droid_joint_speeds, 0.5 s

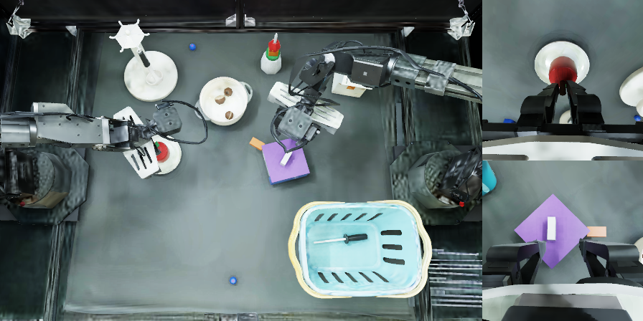R joints -31 5 21 34 67 -105, 88 -110 117, -43 25 -87, 50 87 1, 38. L joints 12 -13 49 7 39 -20, 72 198 75, 12 -23 -97, 89 45 0, 9. Camera -120 0 850, 21 0 -98, 0 -100 0

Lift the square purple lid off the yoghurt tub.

[0.13, 0.01, 0.18, 0.07, -0.22, -0.01, 0.38, 0.00, -0.07, -0.04, -0.02, 0.12, 0.03, 0.61]
